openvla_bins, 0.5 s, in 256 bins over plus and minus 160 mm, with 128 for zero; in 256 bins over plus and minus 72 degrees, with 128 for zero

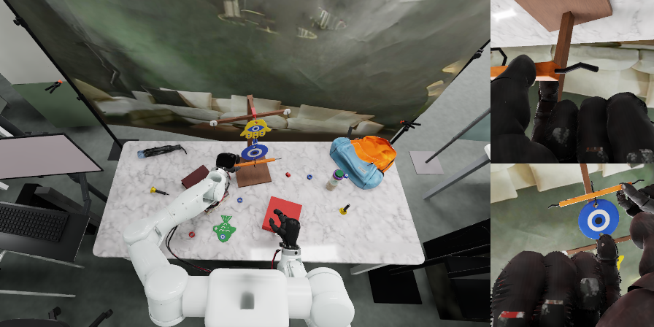R 121 226 1101, -72 -38 59, -43 90 6, 23, tips -22 -149 181, -17 -171 174, -14 -128 91, -2 -131 77, 6 -133 70. L -28 7 1240, 70 24 67, -20 -84 50, 10, tips -25 155 191, -10 159 185, -29 126 96, -17 127 82, -2 122 75. Camera 1291, -1 -49 -87

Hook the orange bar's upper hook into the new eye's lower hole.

128 128 128 128 128 128 70 128 128 128 128 128 128 128 128 128 128 128 128 128 128 128 127 125 136 128 128 128 0 128 128 128 128 128 128 128 128 128 128 128 128 128 128 128
